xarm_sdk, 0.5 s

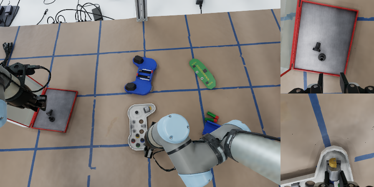R 317 1 33, 7 24 -97, -96 27 0, 19. L 441 404 152, 0 0 -100, 1 -100 0, 30. Camera 171 -12 823, 42 4 -91, -3 -100 -6
right.set_servo_cartesian([316.6, 0.9, 32.7, -180.0, 14.7, -105.8])
right.set_gripper_position(187)
left.set_servo_cartesian([441.0, 404.4, 151.7, -180.0, 0.1, 0.4])
left.set_gripper_position(287)

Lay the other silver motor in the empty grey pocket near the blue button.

right.set_servo_cartesian([316.0, 0.7, 55.7, -180.1, 15.1, -105.8])
right.set_gripper_position(332)
left.set_servo_cartesian([440.8, 404.2, 151.6, -180.0, 0.1, 0.4])
